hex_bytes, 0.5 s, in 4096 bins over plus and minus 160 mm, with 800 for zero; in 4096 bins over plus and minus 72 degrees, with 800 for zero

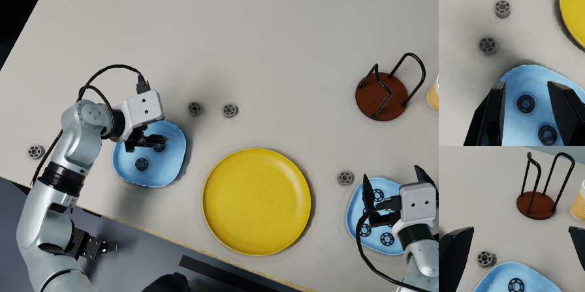R 287 883 217, -13 33 93, 98 -8 16, 82. L -105 937 318, 65 74 16, 26 -1 -97, 37. Camera 1017, 0 96 29, 100 0 0

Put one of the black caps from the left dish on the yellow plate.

80080080080080080000074585B8377E879C80D8F8
